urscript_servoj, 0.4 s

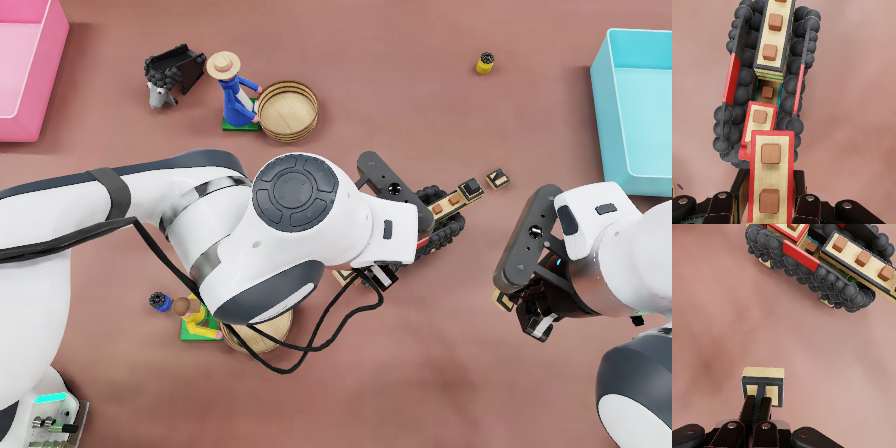R joints 18 -58 46 -165 48 120 -36, 156 -226 235, 10 17 -98, 89 -45 1, 6. L joints -131 17 60 -130 -21 151 -6, 224 -24 186, 16 -20 -97, -77 -64 1, 31. Camera -4 -1 896, 36 3 -93, 3 -100 -2
servoj([0.3201, -1.0188, 0.8089, -2.8822, 0.8428, 2.1028, -0.6233]) # right
rq_move(237) # right
servoj([-2.2882, 0.2982, 1.0547, -2.2650, -0.3581, 2.6331, -0.1052]) # left
rq_move(165) # left

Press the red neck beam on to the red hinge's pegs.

rq_move(254) # right
servoj([-2.0814, 0.3198, 0.9133, -2.1986, -0.4128, 2.6144, 0.1071]) # left
rq_move(255) # left
